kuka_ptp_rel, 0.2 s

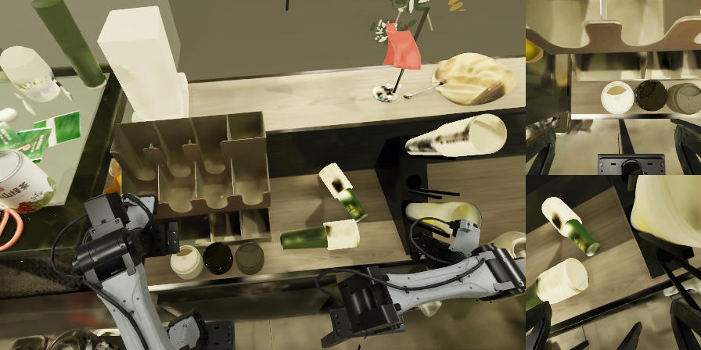R joints -86 60 63 -88 -45 -57, 131 -388 242, 72 -2 -70, -31 -90 -29, 98. L joints 22 62 92 -92 9 19, 189 298 325, 49 2 -87, 1 -100 -2, 98. Camera -101 48 962, 57 -3 -82, -9 -100 -2

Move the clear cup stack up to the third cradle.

R: PTP_REL {A1 -10.58, A2 7.55, A3 1.37, A4 -0.82, A5 -12.19, A6 -16.38}
R: GRIP(98.2)
